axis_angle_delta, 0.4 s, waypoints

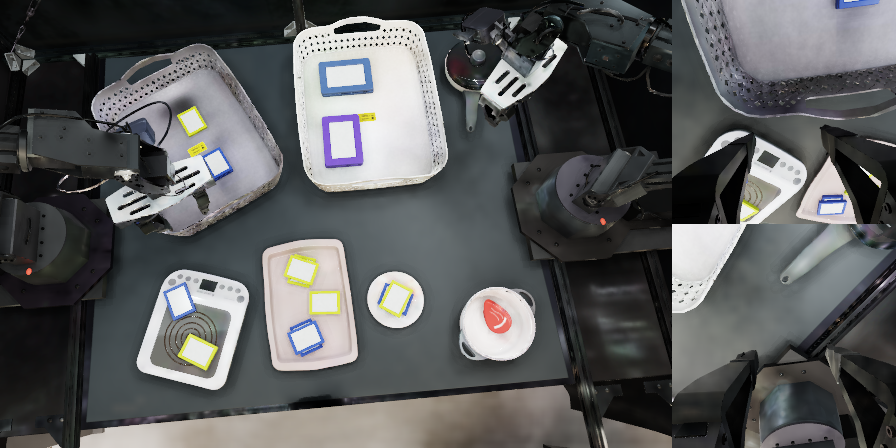R 140 -331 142, -1 0 -100, 63 -78 0, 52. L 9 209 111, 1 2 -100, 39 -92 -1, 52. Camera -232 -28 833, 28 -1 -96, -8 -100 -1

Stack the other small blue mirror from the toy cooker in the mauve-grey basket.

right position: 0.0 0.0 0.0; gripper: 5.3
left position: -12.3 3.2 -3.2; rotation: -0.08 0.12 -0.99 4.4; gripper: 5.3
